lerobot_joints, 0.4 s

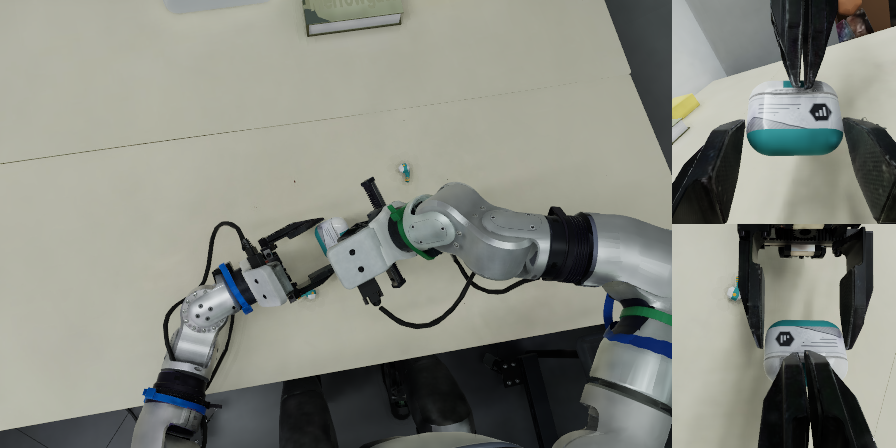R joints -91 -53 73 -18 37 36 41, 288 14 139, 16 55 -82, 88 29 37, 0. L joints -29 43 -35 15 -33 -33 -45, 296 38 113, 30 -95 -1, -89 -27 -37, 53. Camera 157 56 747, 25 -6 -97, -20 -98 0
{"right_j1.pos": -90.9, "right_j2.pos": -53.4, "right_j3.pos": 73.1, "right_j4.pos": -18.3, "right_j5.pos": 37.3, "right_j6.pos": 36.0, "right_j7.pos": 41.5, "right_grip.pos": 0, "left_j1.pos": -28.6, "left_j2.pos": 43.5, "left_j3.pos": -34.9, "left_j4.pos": 15.1, "left_j5.pos": -33.0, "left_j6.pos": -32.5, "left_j7.pos": -45.0, "left_grip.pos": 66}

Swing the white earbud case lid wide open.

{"right_j1.pos": -89.7, "right_j2.pos": -55.9, "right_j3.pos": 73.5, "right_j4.pos": -16.4, "right_j5.pos": 36.1, "right_j6.pos": 32.7, "right_j7.pos": 43.1, "right_grip.pos": 0, "left_j1.pos": -28.6, "left_j2.pos": 43.5, "left_j3.pos": -34.9, "left_j4.pos": 15.1, "left_j5.pos": -33.0, "left_j6.pos": -32.3, "left_j7.pos": -45.0, "left_grip.pos": 16}
